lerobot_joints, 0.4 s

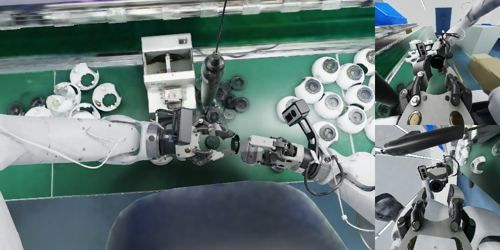R joints -101 -17 70 -117 67 -25 42, 292 -127 174, 32 94 14, -13 18 -97, 54. L joints 165 70 -125 -100 19 -9 62, 294 -88 184, -11 -99 11, -99 11 0, 26. Camera 185 10 904, 21 -1 -98, -7 -100 0
{"right_j1.pos": -101.2, "right_j2.pos": -16.9, "right_j3.pos": 69.7, "right_j4.pos": -117.0, "right_j5.pos": 67.0, "right_j6.pos": -24.7, "right_j7.pos": 42.1, "right_grip.pos": 45, "left_j1.pos": 165.2, "left_j2.pos": 70.5, "left_j3.pos": -125.3, "left_j4.pos": -99.9, "left_j5.pos": 18.5, "left_j6.pos": -8.5, "left_j7.pos": 62.1, "left_grip.pos": 21}

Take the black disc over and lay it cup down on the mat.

{"right_j1.pos": -99.4, "right_j2.pos": -18.8, "right_j3.pos": 68.7, "right_j4.pos": -118.5, "right_j5.pos": 65.2, "right_j6.pos": -22.7, "right_j7.pos": 40.3, "right_grip.pos": 46, "left_j1.pos": 165.2, "left_j2.pos": 70.5, "left_j3.pos": -125.3, "left_j4.pos": -99.9, "left_j5.pos": 18.5, "left_j6.pos": -8.5, "left_j7.pos": 62.1, "left_grip.pos": 13}
